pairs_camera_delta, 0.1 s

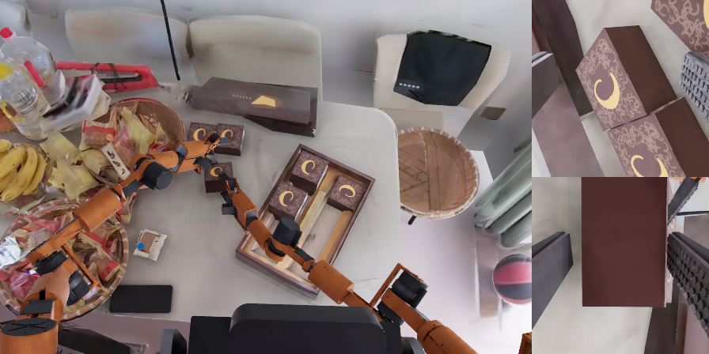R -124 23 1453, -46 -51 73, -4 -81 -59, 57. L -133 -79 1477, 55 -15 82, -50 73 46, 72. Camera 1364, 2 -45 -89

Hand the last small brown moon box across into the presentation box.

R: position x=-1 y=-2 z=+1 rotation rx=+0.1 ry=+0.0 rz=+0.0 grip=-5 | L: position x=+0 y=+0 z=+0 rotation rx=+0.0 ry=+0.0 rz=-0.1 grip=+1
